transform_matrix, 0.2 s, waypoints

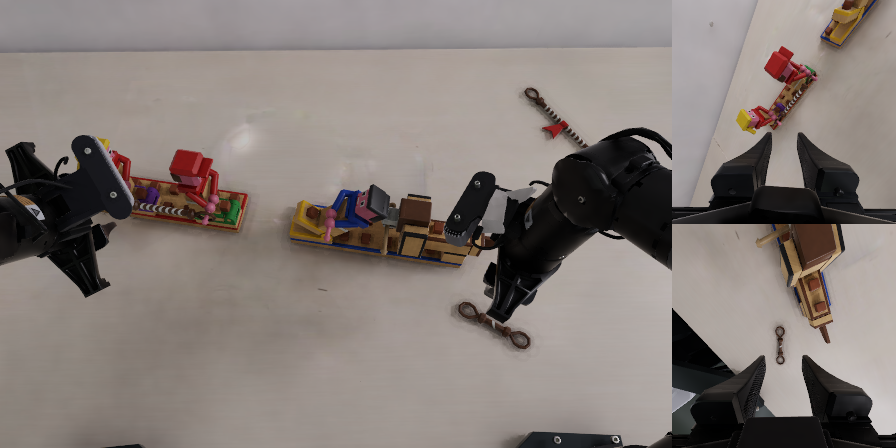R 224 -198 136, 4 5 -100, 84 -55 1, 47. L 288 276 187, 57 -6 -82, -76 -42 -49, 33. Camera -4 8 698, 47 -1 -88, -2 -100 0
right matrix: 0.544 0.838 0.042 0.224 0.837 -0.545 0.051 -0.198 0.066 0.008 -0.998 0.136; gripper: 0.047
left matrix: 0.313 -0.760 0.569 0.288 -0.905 -0.421 -0.065 0.276 0.289 -0.495 -0.820 0.187; gripper: 0.033

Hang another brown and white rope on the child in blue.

right matrix: 0.556 0.829 0.057 0.214 0.830 -0.558 0.005 -0.209 0.035 0.045 -0.998 0.100
left matrix: 0.314 -0.760 0.569 0.288 -0.904 -0.422 -0.065 0.276 0.289 -0.494 -0.820 0.187; gripper: 0.034
